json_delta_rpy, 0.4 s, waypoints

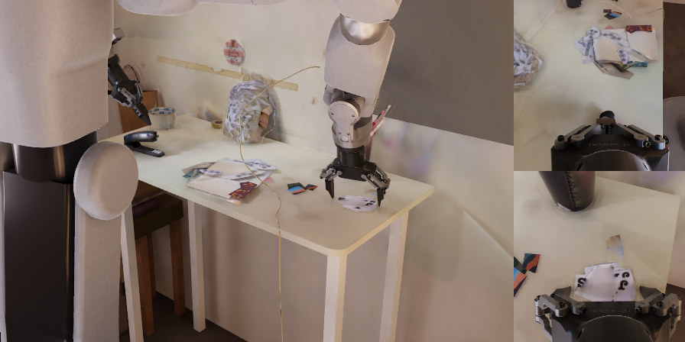R 370 -479 5, 38 0 -93, 1 -100 1, 101. L 448 100 85, -3 -64 -77, -100 4 0, 0. Camera -837 -779 596, 84 38 -39, 41 -91 0

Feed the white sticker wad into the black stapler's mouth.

{"right": {"position": {"x": 0.3, "y": -0.1, "z": -2.5}, "rotation": {"roll": 0.7, "pitch": 0.1, "yaw": 0.2}, "grip": 1.00}, "left": {"position": {"x": -0.3, "y": -0.6, "z": -0.3}, "rotation": {"roll": 0.2, "pitch": 0.2, "yaw": 0.5}}}
